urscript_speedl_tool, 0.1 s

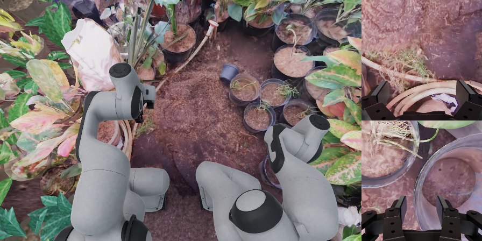R 489 948 148, 4 99 -16, 26 -16 -95, 39. L -194 826 316, 0 100 -4, 1 -4 -100, 85. Camera 1124, -1 95 31, 100 1 0

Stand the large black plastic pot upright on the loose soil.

speedl(in_tool([-0.005, -0.003, 0.000, 0.00, 0.00, 0.00]), a=5) # right
rq_move(137) # right
speedl(in_tool([0.000, 0.000, 0.000, 0.00, 0.00, 0.00]), a=5) # left
rq_move(0) # left
